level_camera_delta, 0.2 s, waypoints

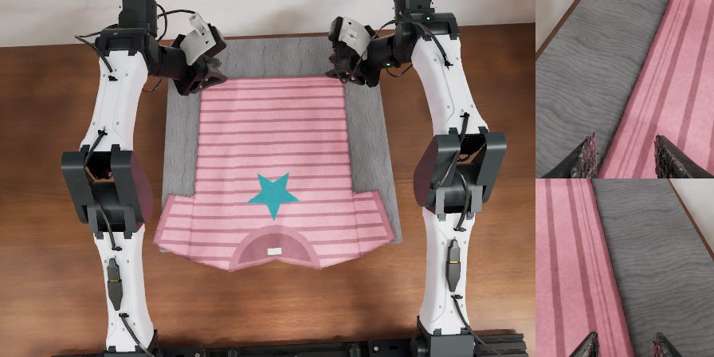R 125 761 542, -74 64 21, 22 -7 97, 30. L -111 761 530, 70 65 28, 39 -2 -92, 34. Camera 911, -1 93 36, 100 1 0

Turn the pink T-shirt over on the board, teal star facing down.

R502514502494504507499 L498518504502504494499
